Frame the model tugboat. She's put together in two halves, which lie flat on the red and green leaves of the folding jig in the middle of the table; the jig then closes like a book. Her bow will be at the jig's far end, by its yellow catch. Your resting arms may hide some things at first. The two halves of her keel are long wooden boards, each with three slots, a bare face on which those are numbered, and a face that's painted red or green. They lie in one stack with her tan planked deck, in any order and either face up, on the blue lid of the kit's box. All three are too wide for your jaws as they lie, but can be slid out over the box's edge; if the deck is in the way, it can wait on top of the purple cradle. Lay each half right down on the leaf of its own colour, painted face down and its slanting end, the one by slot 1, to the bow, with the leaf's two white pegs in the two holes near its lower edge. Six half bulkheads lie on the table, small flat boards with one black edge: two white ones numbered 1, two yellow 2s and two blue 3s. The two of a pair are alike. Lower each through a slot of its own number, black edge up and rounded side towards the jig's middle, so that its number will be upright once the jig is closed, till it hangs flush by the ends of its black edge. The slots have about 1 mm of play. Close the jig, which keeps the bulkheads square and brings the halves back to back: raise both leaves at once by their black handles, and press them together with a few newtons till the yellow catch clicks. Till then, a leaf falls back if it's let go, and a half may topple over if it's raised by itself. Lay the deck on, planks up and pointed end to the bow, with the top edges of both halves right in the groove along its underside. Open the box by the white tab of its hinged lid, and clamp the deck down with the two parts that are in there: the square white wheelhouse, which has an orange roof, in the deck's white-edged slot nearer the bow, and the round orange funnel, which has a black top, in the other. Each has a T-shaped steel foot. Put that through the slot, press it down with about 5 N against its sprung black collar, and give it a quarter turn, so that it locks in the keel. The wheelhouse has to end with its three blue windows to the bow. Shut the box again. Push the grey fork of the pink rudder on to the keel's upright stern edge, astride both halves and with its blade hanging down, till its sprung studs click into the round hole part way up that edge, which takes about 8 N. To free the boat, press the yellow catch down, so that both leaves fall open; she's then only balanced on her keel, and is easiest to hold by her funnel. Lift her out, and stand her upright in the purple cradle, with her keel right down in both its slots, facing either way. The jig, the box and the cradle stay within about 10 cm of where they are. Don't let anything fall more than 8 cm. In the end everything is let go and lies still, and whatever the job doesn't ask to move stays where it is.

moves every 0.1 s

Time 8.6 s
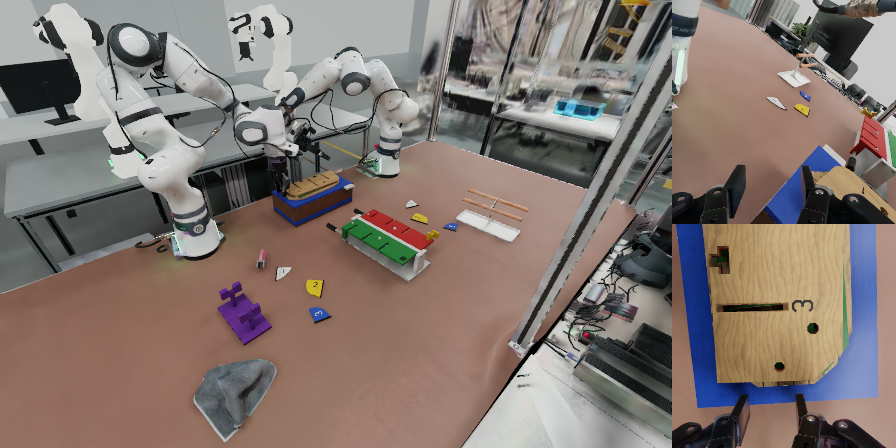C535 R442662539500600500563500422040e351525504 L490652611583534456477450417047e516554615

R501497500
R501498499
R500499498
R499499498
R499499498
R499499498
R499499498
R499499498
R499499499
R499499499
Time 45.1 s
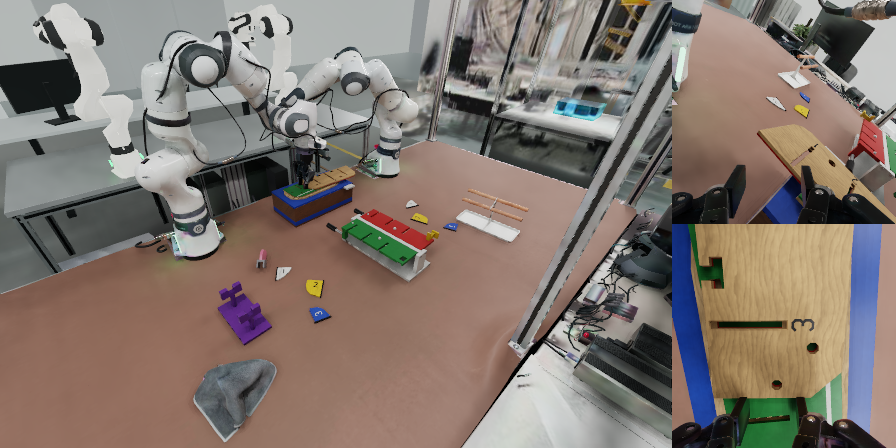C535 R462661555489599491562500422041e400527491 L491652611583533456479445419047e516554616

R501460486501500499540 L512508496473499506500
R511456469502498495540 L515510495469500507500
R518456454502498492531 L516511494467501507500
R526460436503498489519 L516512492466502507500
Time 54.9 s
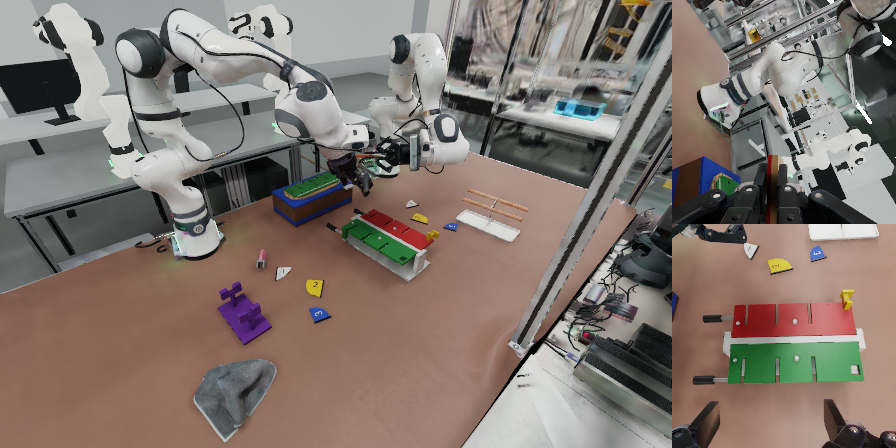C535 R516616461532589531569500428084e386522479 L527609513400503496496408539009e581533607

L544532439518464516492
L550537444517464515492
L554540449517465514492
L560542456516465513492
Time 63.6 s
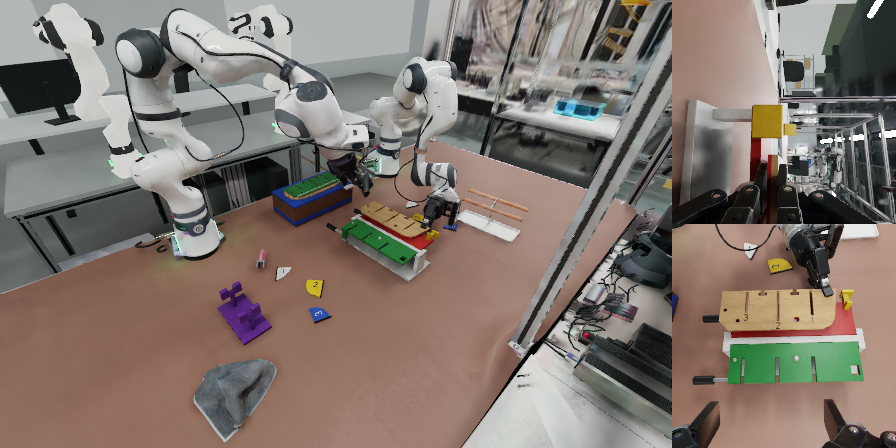C535 R516616461532589531569500428084e386522479 L579665481451504413497400497009e593554588

L499503505
L499503504
L499501503
hold
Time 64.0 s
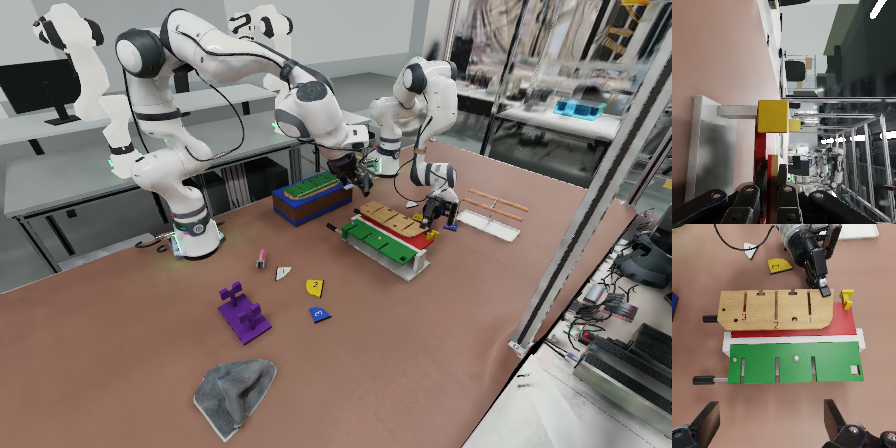C535 R516616461532589531569500428084e386522479 L579666482451505413498400496009e593554588

hold
hold
L501498499
hold
hold
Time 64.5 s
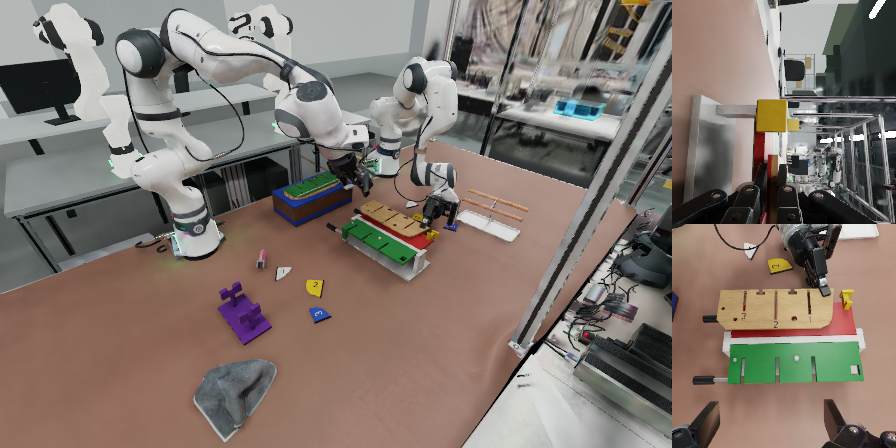C535 R516616461532589531569500428084e386522479 L579665482451504413498400496009e593554588

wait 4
L500503499
L500506499
L500508499
L500510499
L500510499
L500509499
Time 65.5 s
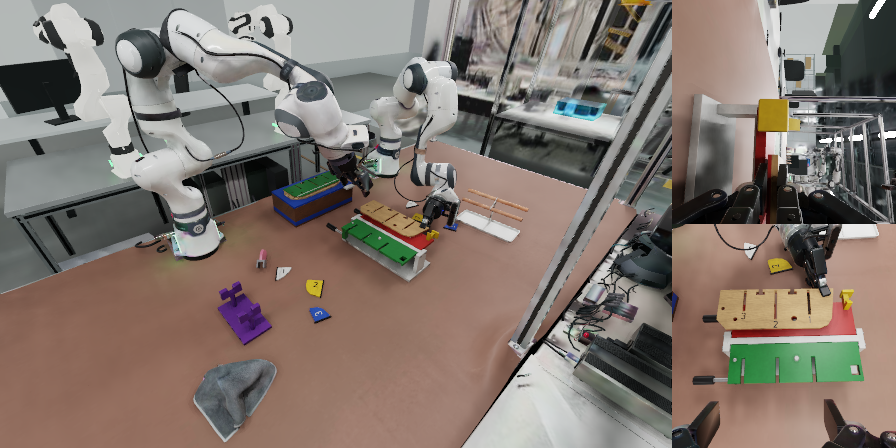C535 R516616461532589531569501428084e386522479 L579666482451504413499400496009e593555588

L500508498
L501507498
L501507498
L501507498
L501507498
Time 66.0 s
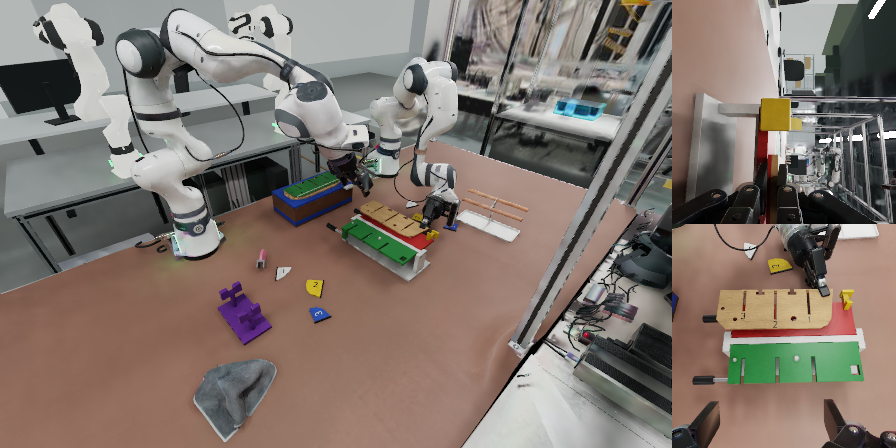C535 R516616461532589531569501428084e386522479 L579666482451504413499400496009e594555587

L501506497
L501506498
L501506498
L500505499
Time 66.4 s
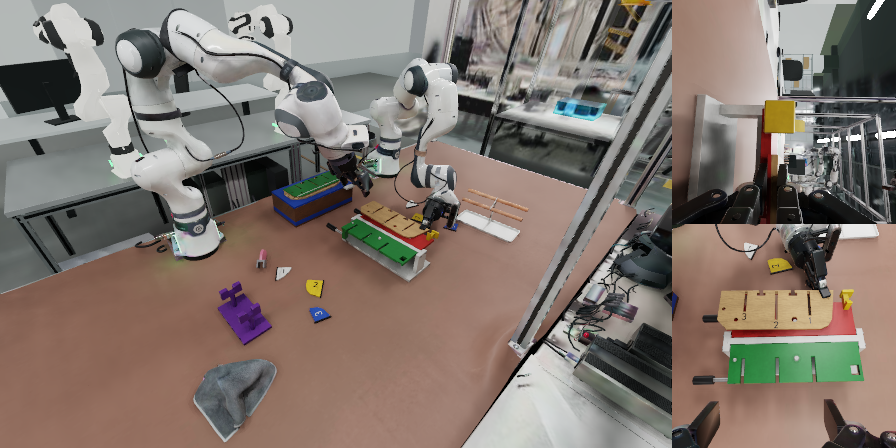C535 R516616461532589531569500428084e386522479 L579667482451503413500400497009e594556587

L500503500
hold
hold
hold
L500497501
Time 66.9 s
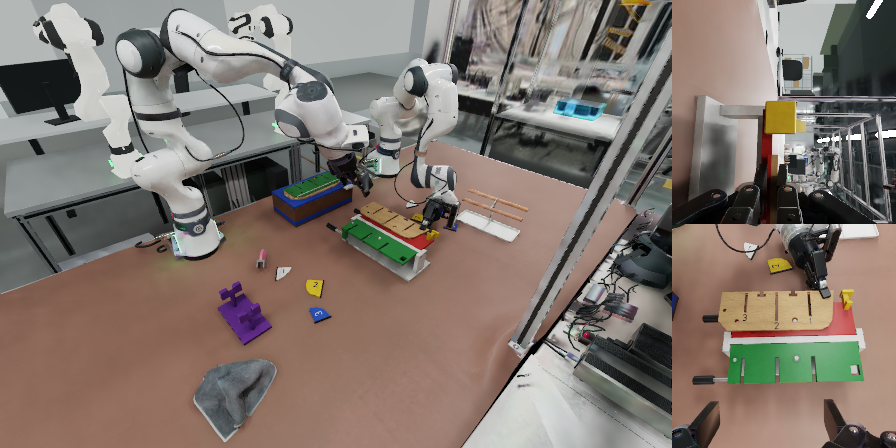C535 R516616461532589531569500428084e386522479 L579667482451503413499400497009e594557587

L500492501501499498492
L500492501
L500492501
L500492501
L500492502
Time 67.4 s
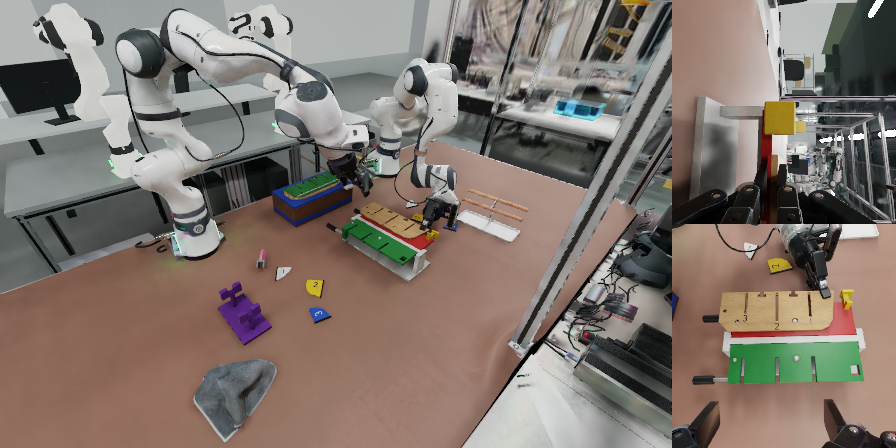C535 R516616461532589531569500428084e386522479 L579667481451504413498400497009e594556587

L500492502
L500492502
L500493502
L500494501
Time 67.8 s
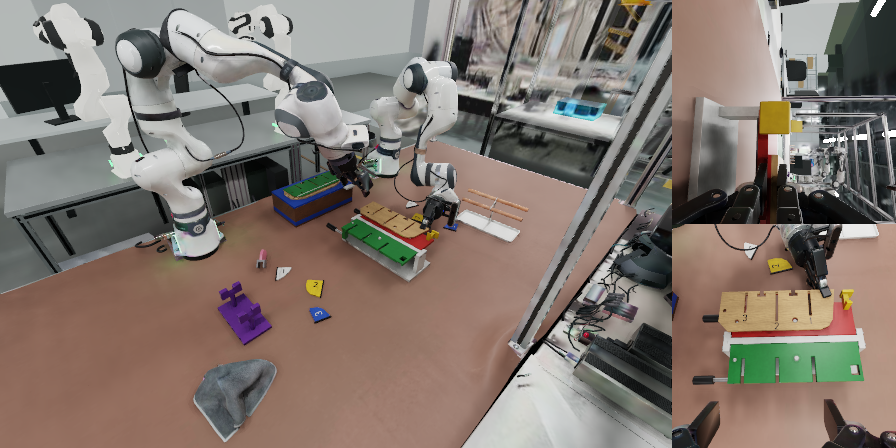C535 R516616461532589531569500428084e386522479 L579666482451505413496400496009e594555588

L500496501
L500498501
hold
hold
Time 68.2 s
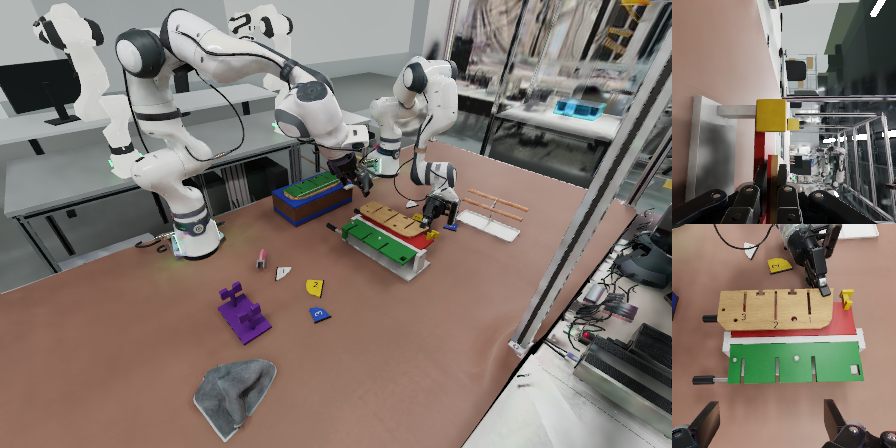C535 R516616461532589531569500428084e386522479 L579665482451505413496400496009e593554588

hold
hold
hold
hold
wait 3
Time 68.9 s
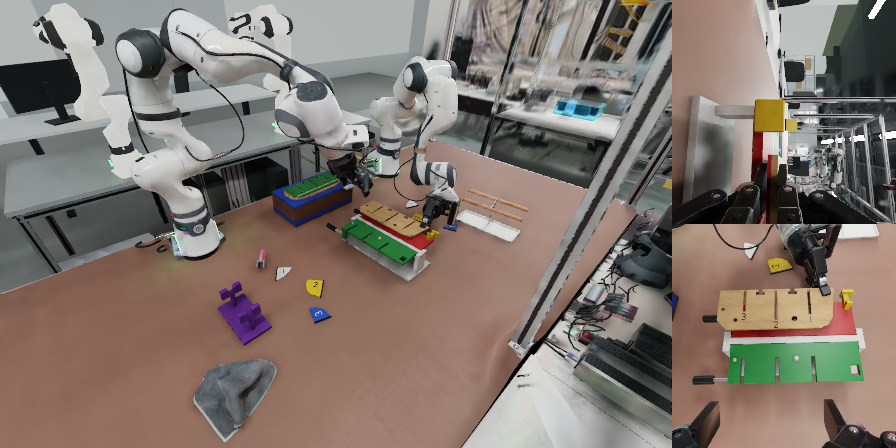C535 R516616461532589531569500428084e386522479 L579665482452504413497400496009e593554588

hold
hold
hold
hold
hold
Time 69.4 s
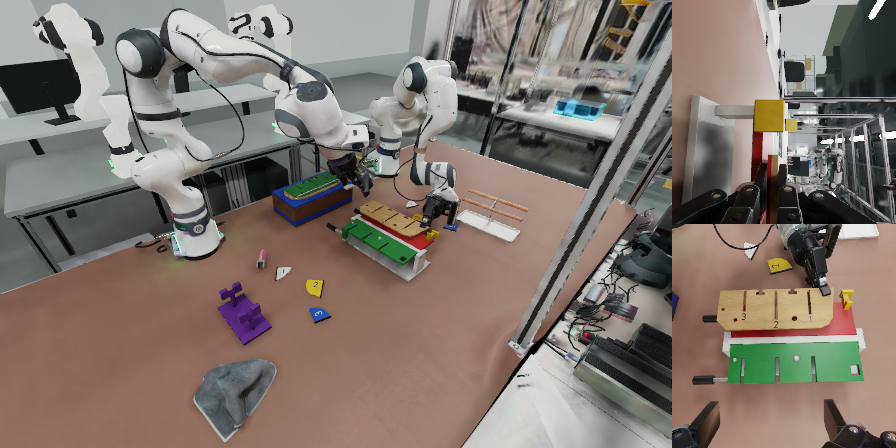C535 R516616461532589531569500428084e386522479 L579665482452504413498400496009e593554588

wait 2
L501503498
L501505498500501501492
L501506498
L500508498
L500509497
L500509497
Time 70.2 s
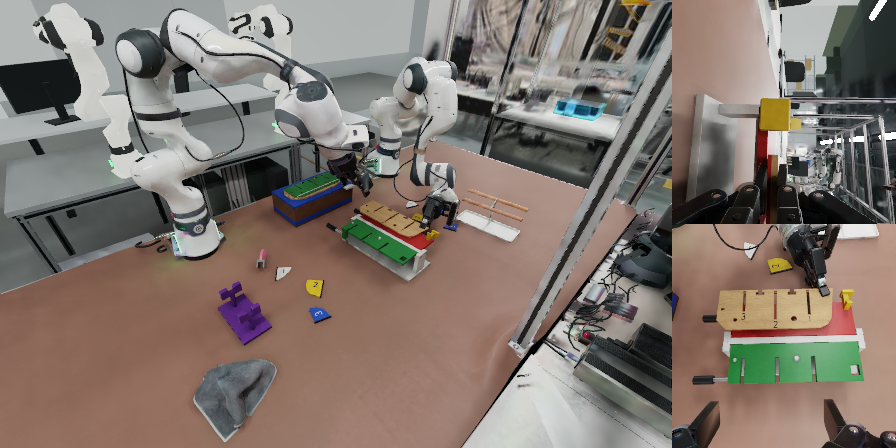C535 R516616461532589531569500428084e386522479 L579666483452504413499400496009e593555588

L500508496
L501507496
L501507496
L501507496
L501507496
L501507496
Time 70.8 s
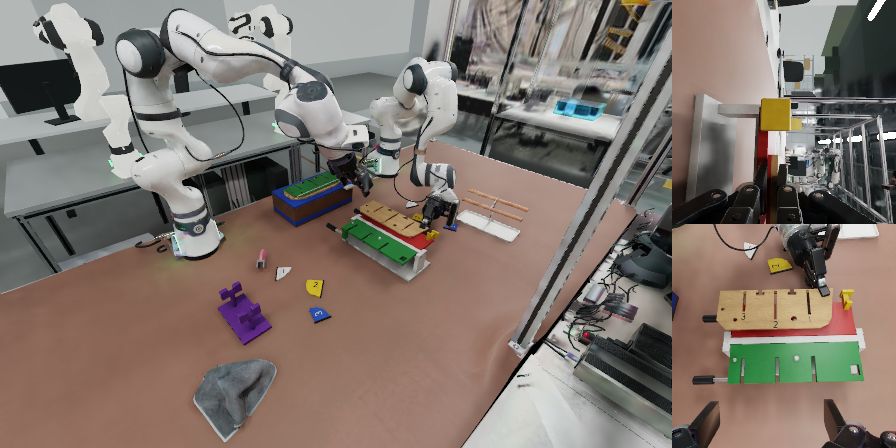C535 R516616461532589531569500428084e386522479 L579666482452504413499400496009e593555587

L501507496
L500506497
L500503499
L500503500
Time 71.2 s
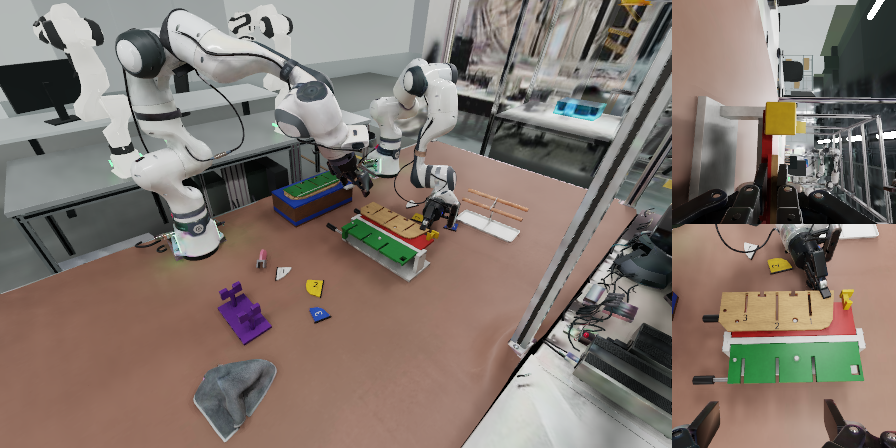C535 R516616461532589531569500428084e386522479 L579667481451503413499400497009e594556587

L500503500
R496497506499497500500 L500503500500500499516
R492493511498495501500 L500503500500500499516
R484486522495489503500 L500503500500500499516
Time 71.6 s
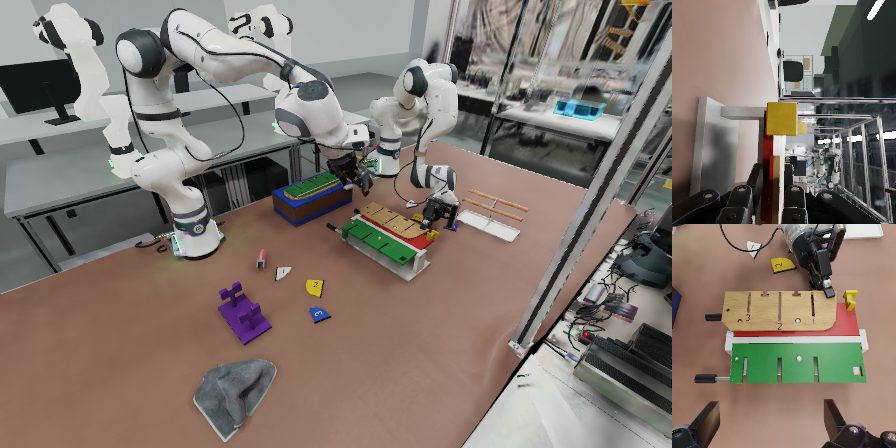C535 R515616462530590532571501430084e386522480 L579668481451503413499400497022e594557586

R476478532493485504500 L500502501500500499506
R466468545491480505500 L504498509
R457460554489476506500 L508495517
R447457557486474507500 L514493529
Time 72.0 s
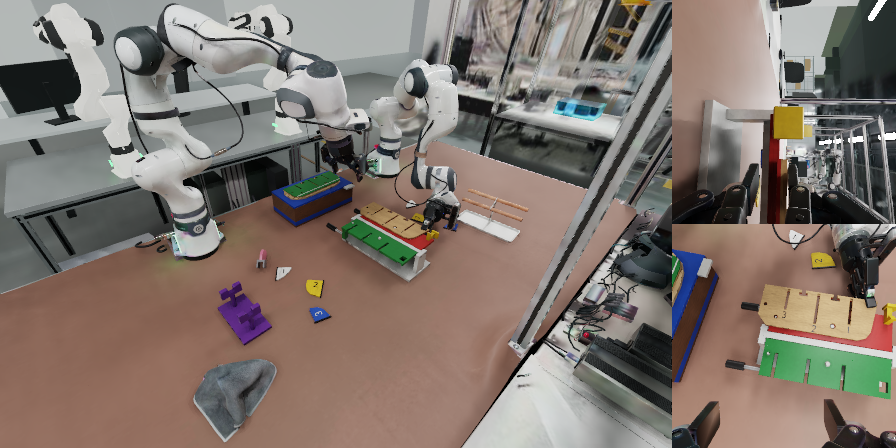C535 R508609475517594530584502446084e382521484 L581669482452504412499400496025e595557586

R440457555484472508500 L518491540
R433460548482472509500 L517480543
R429463542481473510500 L515469543
R426466534479473510461 L507452538500502500512
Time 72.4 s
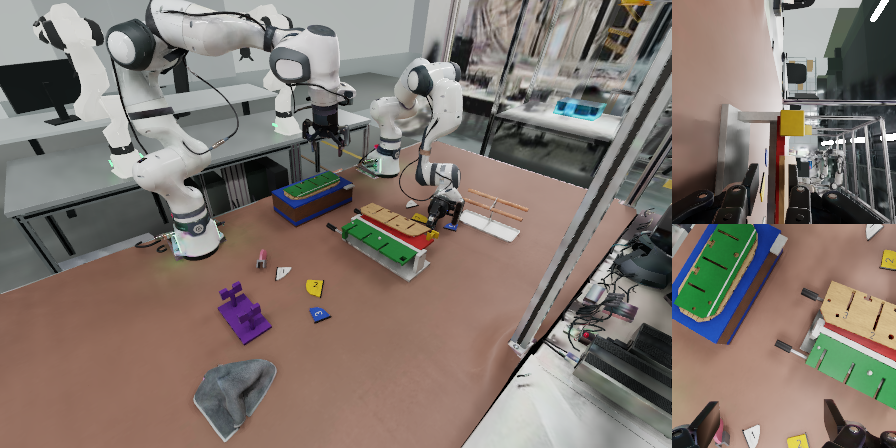C535 R490597490499599516596505472084e371521492 L587668489452505412498400495025e597555589

R424468529478473511461 L500438534500504501512
R422469523477474511463 L489438535504511502512
R421470519476474511478 L481445538509517503500
R420472513475473511493 L471457545516527503500
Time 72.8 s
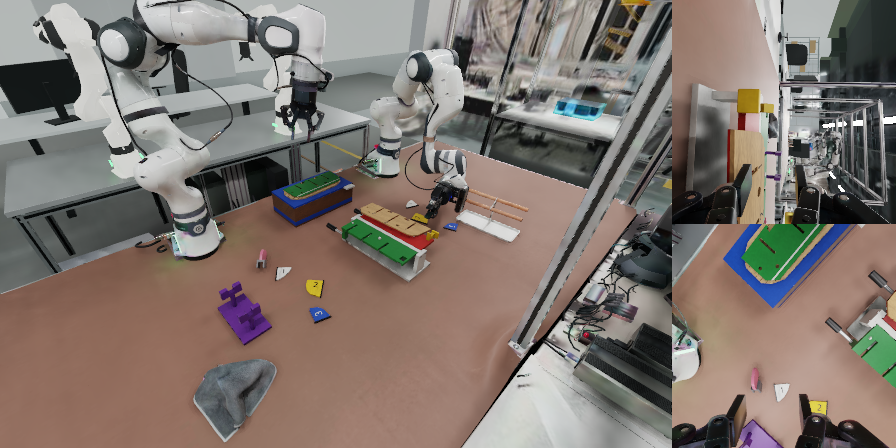C535 R468587498484598491599515497046e360522498 L585655497441508420498400492037e596545598

R420473510475472511500 L465465550521533503500
R422479508475470511500 L459471554525539502500
R424484506476467512500 L457474553527542499500
R432498505479462513500 L454477551527544496500
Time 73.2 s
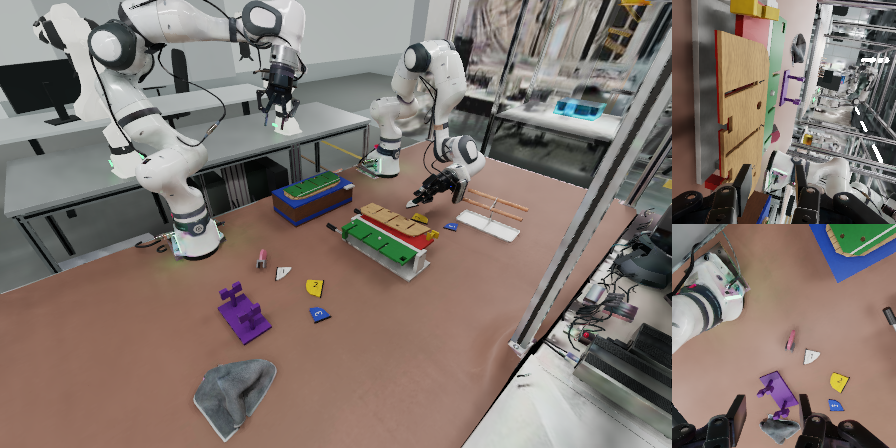C535 R447578502479590462593531522046e348525501 L574648512414524454490405470037e593538604

R439511504481458515500 L451478551527544494500
R452528505485455518500 L449481552525545490500
R463541506488453520500 L448484554524545487500
R474553508491452522500 L449486555522545482500
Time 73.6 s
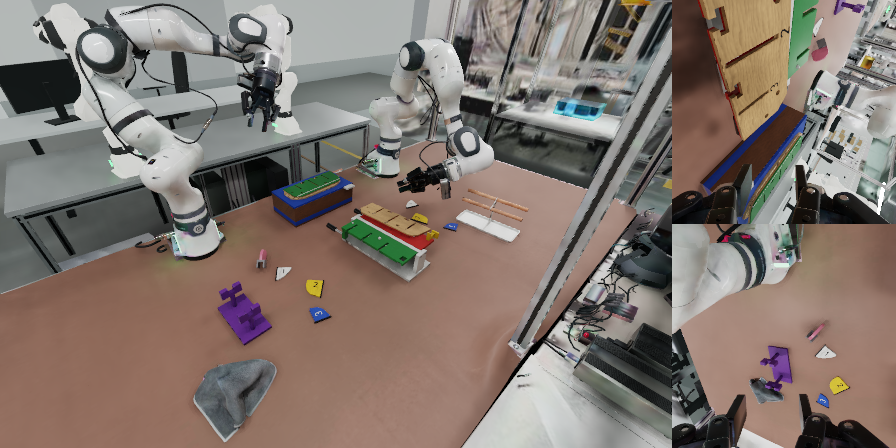C535 R433583507486580441567551554046e338528498 L560645527408539504463417459037e588537604

R484561509494452523500 L450487555520545480500
R490567511495453524500 L451488556516544477500
R493570513496454525500 L452489557512544475500
R493572515495455526500 L454490559507543474500
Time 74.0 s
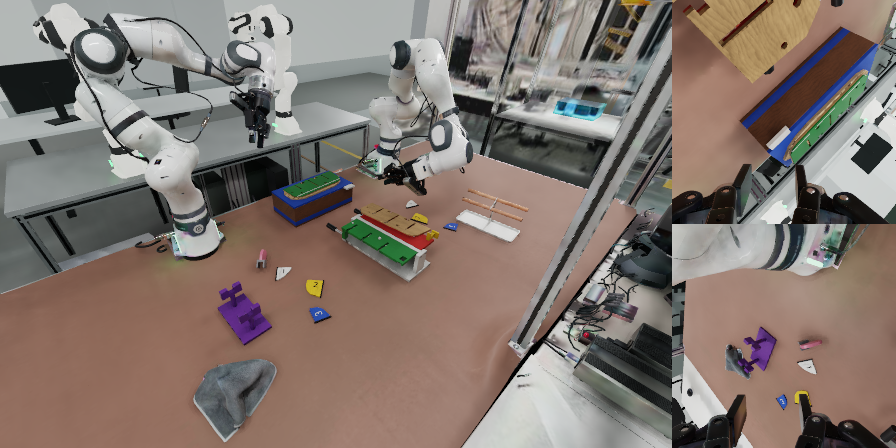C535 R430600513497575434522565573046e337528493 L545644541432555549428436473037e579537602

R493573517494456527500 L455491560504542473500
R491572518492457528500 L456492562499542473500
R489572519490457529500 L458493562495541474500
R487570520487458529500e551485505 L459497563489541476500
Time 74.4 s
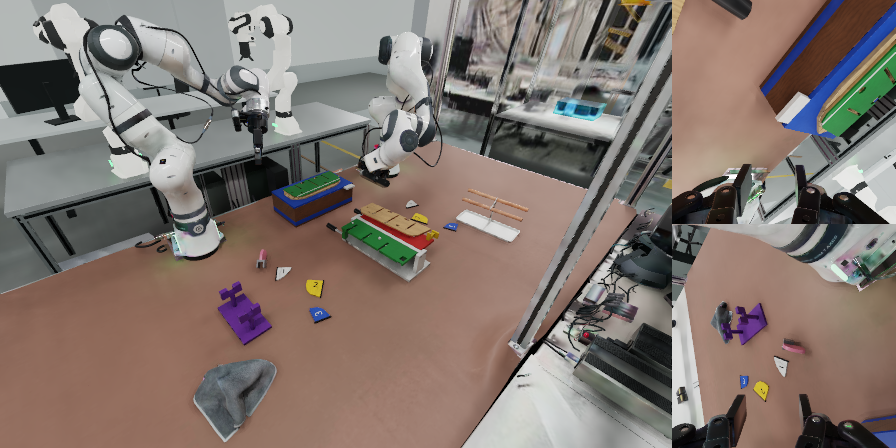C535 R427619520508570429472570566046e344525492 L529644556476568569410457511037e567534606

R485568520485457529500e560487512 L460502563485540478500
R484565523481457528500 L462507565481539482500
R484563525478456527500 L464509565479539485500
R486558531474456524500 L469511561479536490500
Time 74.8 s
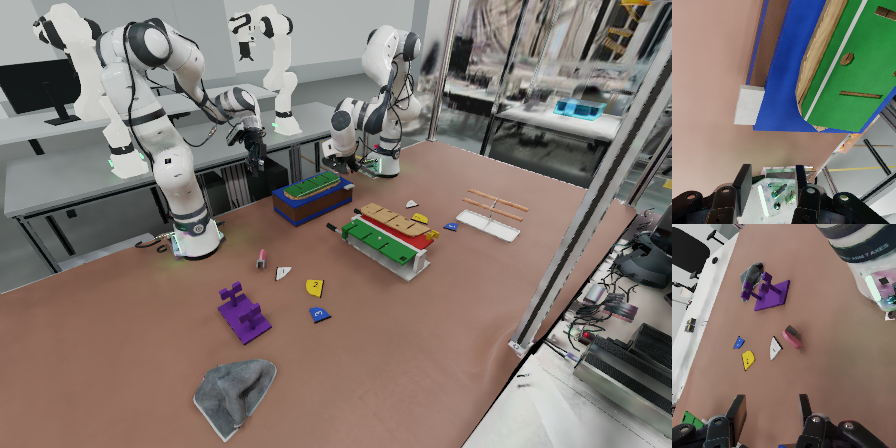C535 R424634527525559423432568529046e363522497 L512647572516581557418478553037e557529617

R488554537472456522500 L474512557479533493500
R489547542473461517500 L483511547481527496500
R489542545474466514500 L490509539483523497500
R490536541479473510500 L499506528487517497500
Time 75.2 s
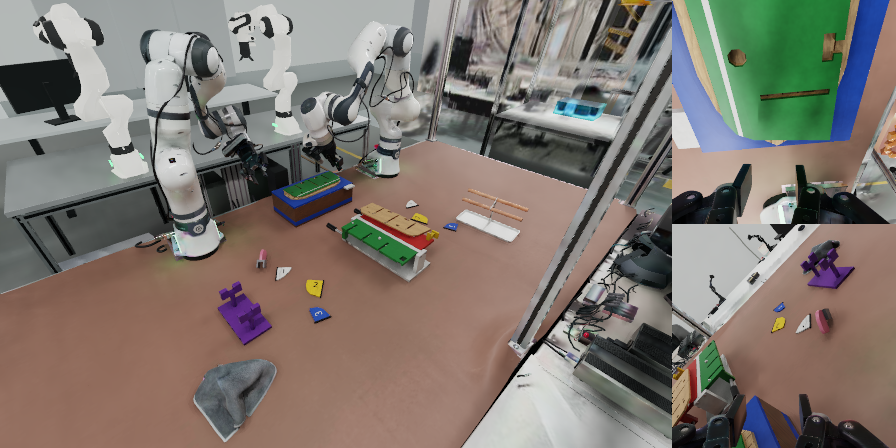C535 R422646539551543426421558480046e387528512 L501652585531588535438491578037e554526627

R491531536482478506500 L504503520490512498500
R493522526487484504500e543538538 L510501512493507498500
R495515517491489502500e530529527 L513499507495503498500
R495508508495494501500 L515498505497501498500
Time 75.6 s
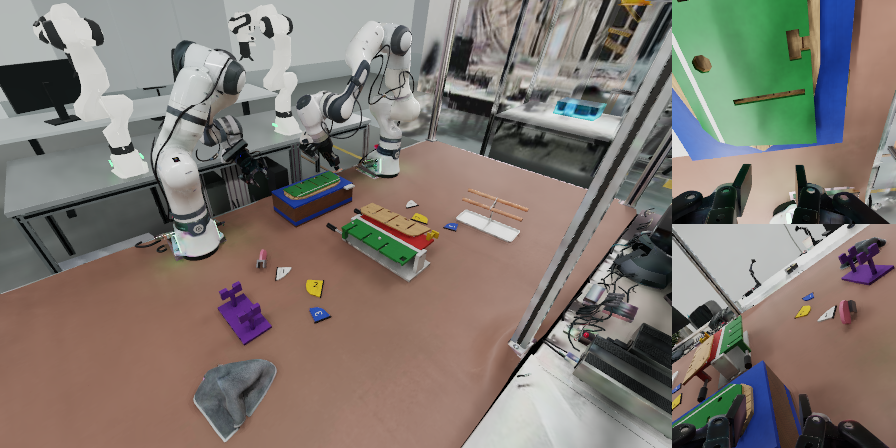C535 R421653548562535430425551459046e400539524 L499653588534590528444495582037e554525630

R496503502497497501500 L514497504497500497500
R495499499 L514497504497500497500
R495497498 L514496504497500498500
R495497497 L512496505498500498500
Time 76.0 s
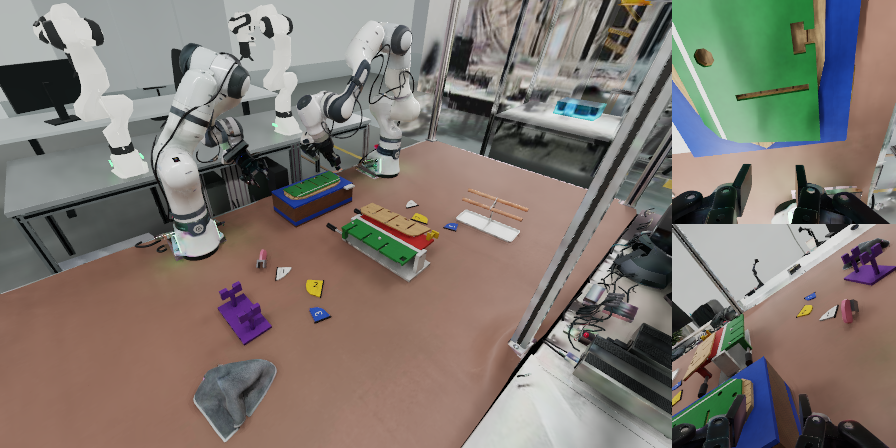C535 R421654549563534430425550457046e403541526 L501653588535590528444496583037e554525631

R495497497 L509496504
R496498496 L505497502
R497499495 L502499501
R498501494
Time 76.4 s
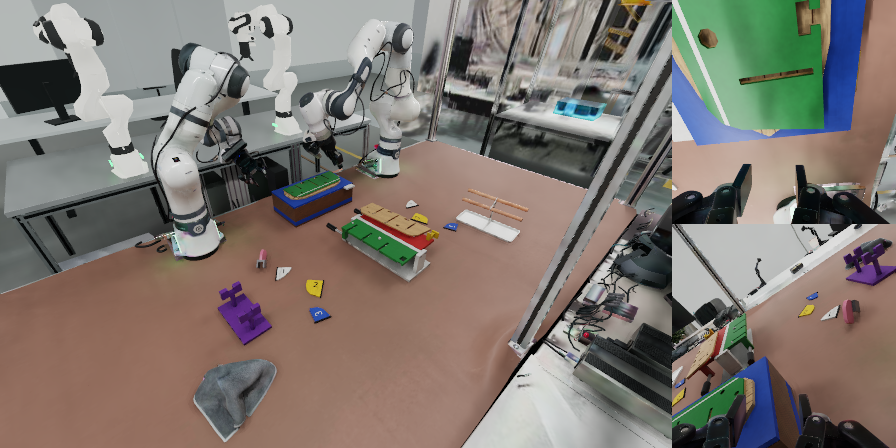C535 R420653550564534431426550456046e402541526 L503652589536590526444498583037e556524634

R500501494 L498502499
R500501495 L498502499
R501500496 L498502499
R500500498 L498502499
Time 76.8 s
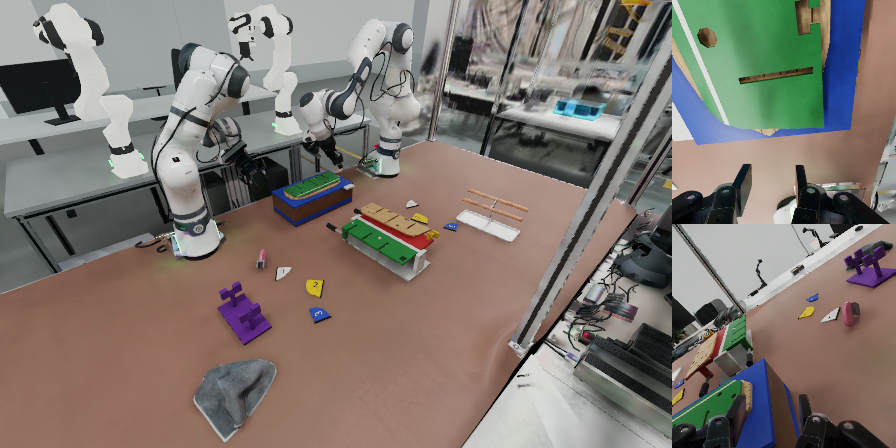C535 R420653548564534431426550455046e402541526 L503652589536590526444499583037e556524634

L498502499
L498502499
L498502499
L497502499
L497502499
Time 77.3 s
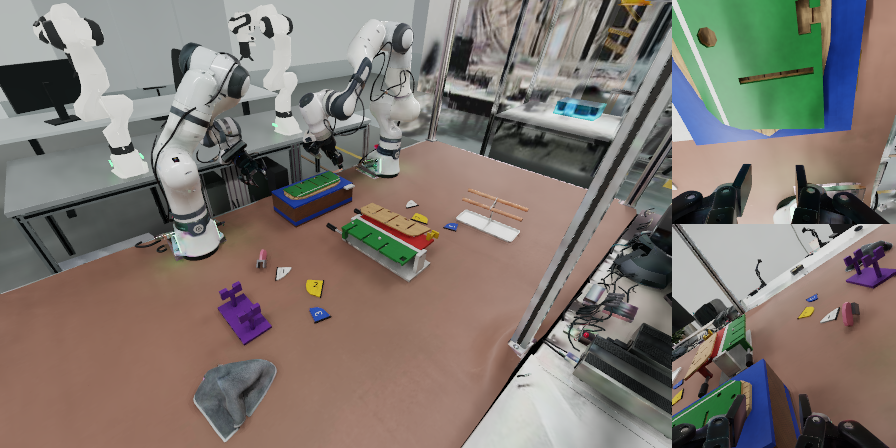C535 R420653548564534431425550456046e403541526 L503652589536590526444498583037e556524634

L497501499
L498500499
L498499498
L499498499
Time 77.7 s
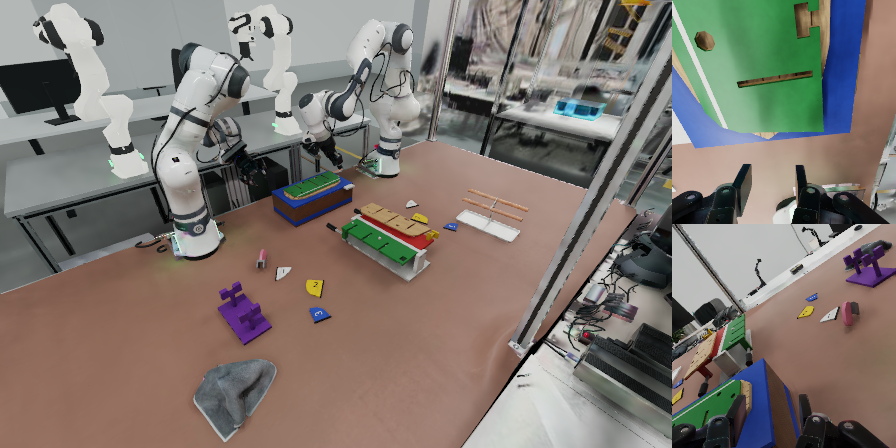C535 R420653548564534431425550456046e403541526 L502652589536590526444498583037e555524633

L499499499
hold
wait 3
L502504501
L504510502
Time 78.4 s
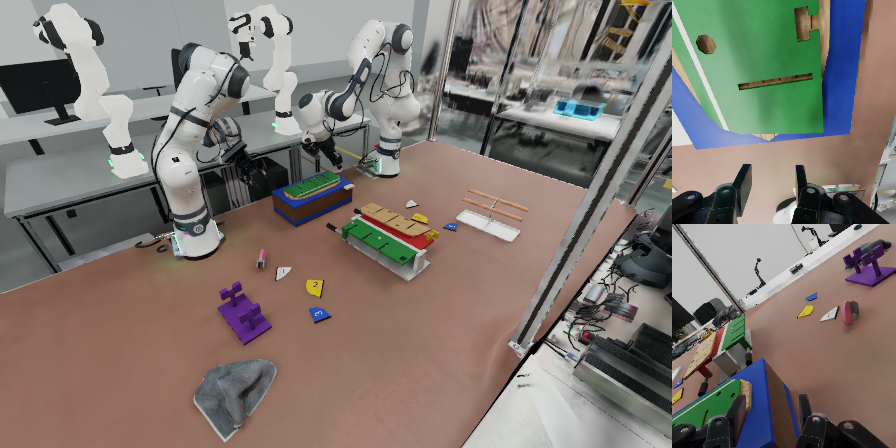C535 R420654548564534431425550456046e403541526 L502653589536590526444498583037e555524633

L505515503
L505520504501500499500
L505521503
L505521503
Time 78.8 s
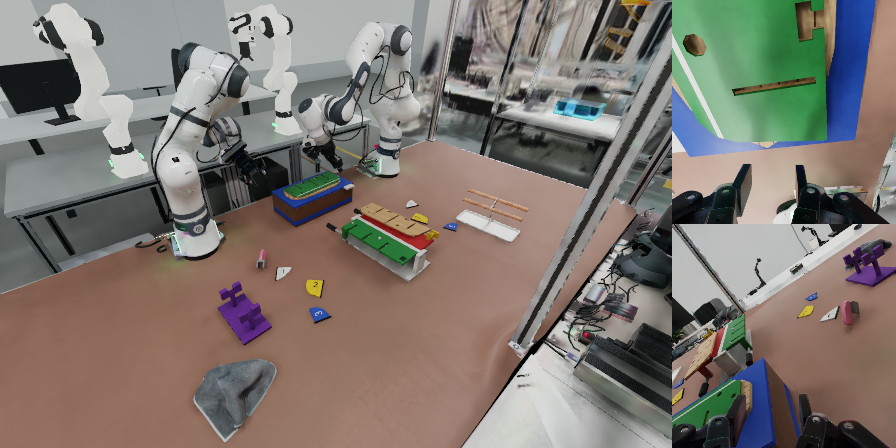C535 R420653548564534431425550456046e402541525 L503657589537589528444498583037e554525630

L504517502
L503513502
L503511501
L503509501
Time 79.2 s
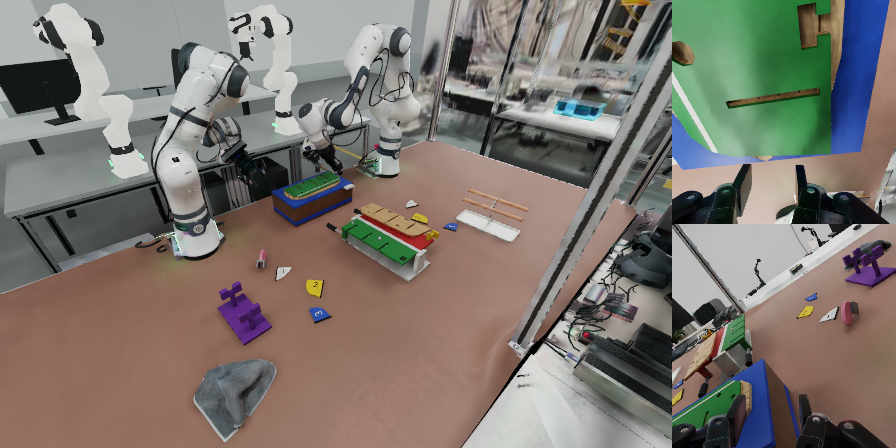C535 R420653548564534431425550456046e402540525 L503660589537588528444497583037e552526628

L503507501
L503505501
L503504502
L503503502
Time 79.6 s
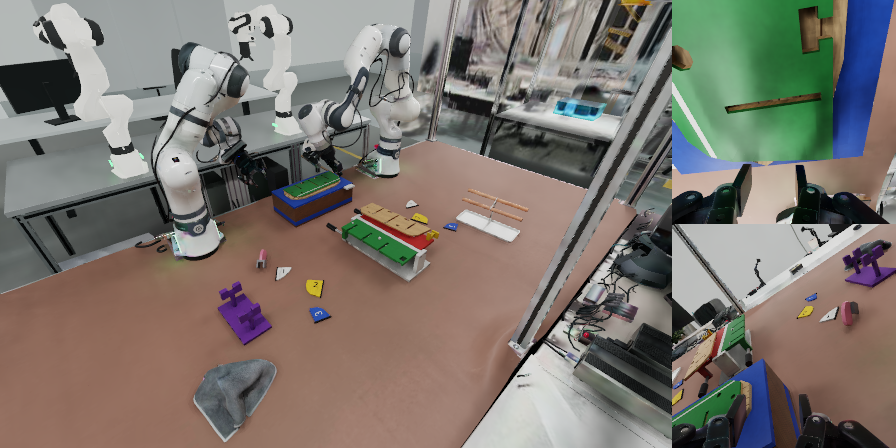C535 R420653548564534431425550456046e402540525 L503661589537589528444497583037e552527627

L503502502
L503501501
L503499501
L502498500
